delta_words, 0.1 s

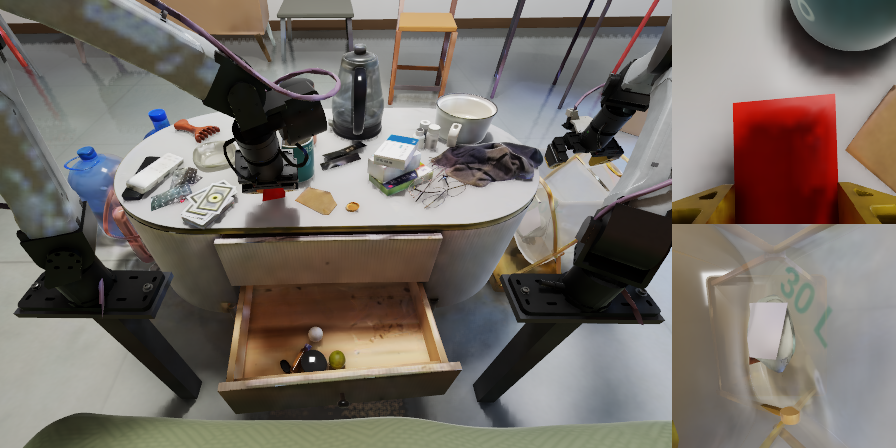R 629 490 714, 10 95 29, 99 -10 -2, 94. L -121 381 479, -4 90 44, 99 0 10, 42. Camera 900, 0 71 71, 100 0 0

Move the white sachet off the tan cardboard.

R right 0 tipaway 0 open 1 L left 26 down 21 near 3 tipaway 1 ccw 6 tipleft 1 close 4
